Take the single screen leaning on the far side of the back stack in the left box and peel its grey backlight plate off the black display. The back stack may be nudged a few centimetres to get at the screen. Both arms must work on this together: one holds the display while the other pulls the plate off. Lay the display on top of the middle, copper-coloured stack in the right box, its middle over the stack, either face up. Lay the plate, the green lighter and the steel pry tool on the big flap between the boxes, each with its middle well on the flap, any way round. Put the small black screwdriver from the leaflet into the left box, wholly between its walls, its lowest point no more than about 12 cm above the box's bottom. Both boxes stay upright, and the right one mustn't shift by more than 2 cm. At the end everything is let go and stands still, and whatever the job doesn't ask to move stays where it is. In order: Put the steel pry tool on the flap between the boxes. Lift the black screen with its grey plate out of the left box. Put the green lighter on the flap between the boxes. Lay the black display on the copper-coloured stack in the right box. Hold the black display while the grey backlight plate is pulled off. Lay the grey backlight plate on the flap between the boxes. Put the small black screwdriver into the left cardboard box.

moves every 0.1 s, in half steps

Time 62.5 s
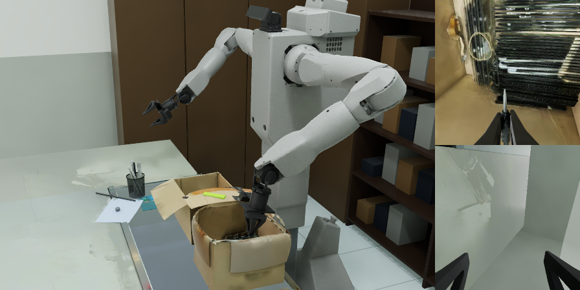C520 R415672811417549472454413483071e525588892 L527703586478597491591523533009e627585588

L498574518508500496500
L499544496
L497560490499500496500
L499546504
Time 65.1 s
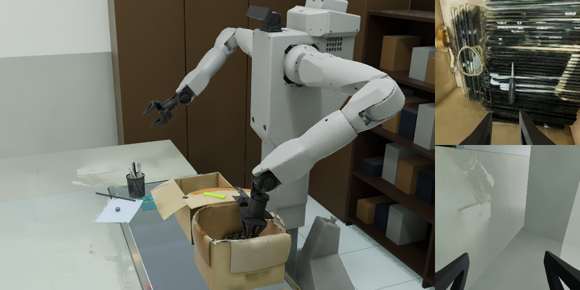C520 R415672811417549472454413483071e525588892 L528705587480598493592521533025e627589588

L498422493495502507500
L494438500497500508500
L497422503497502508500
L498442499496502505500
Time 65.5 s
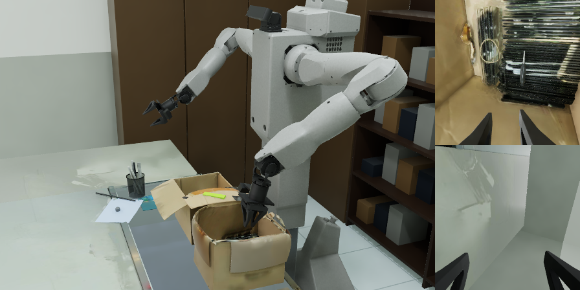C520 R415672811417549472454413483071e525588892 L527692586475596491591526533025e627575588

L497422497495500507500
L494426498497500508500
L496432501497502508500
L497460497496502505500
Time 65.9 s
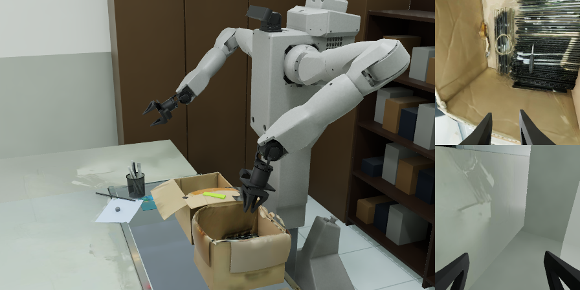C520 R415672811417549472454413483071e525588892 L526679585471595488589532532025e628562591

L500486500
L500500506
L500502506
L500502506
